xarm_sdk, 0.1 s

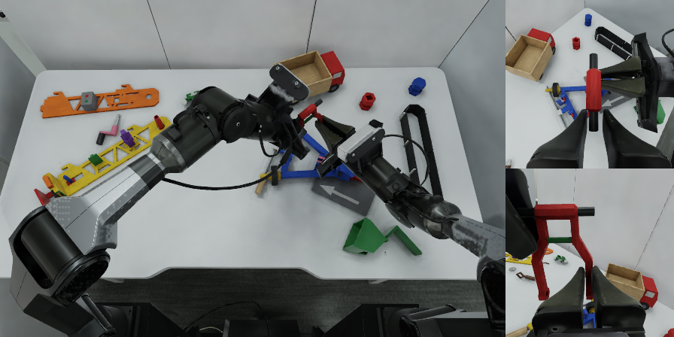R 368 -127 230, 79 61 -10, 62 -77 16, 7. L 335 -71 264, 32 -55 -77, -79 -61 11, 17. Camera 2 -3 847, 40 2 -92, 1 -100 -2
right.set_servo_cartesian([368.3, -126.7, 230.5, 121.3, -79.2, 97.0])
right.set_gripper_position(61)
left.set_servo_cartesian([334.9, -70.9, 264.0, 172.0, -39.0, -47.3])
left.set_gripper_position(148)

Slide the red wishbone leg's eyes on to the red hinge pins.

right.set_servo_cartesian([368.3, -126.7, 230.4, 121.6, -79.2, 96.7])
right.set_gripper_position(0)
left.set_servo_cartesian([338.4, -71.9, 262.8, 172.0, -39.1, -47.1])
left.set_gripper_position(0)
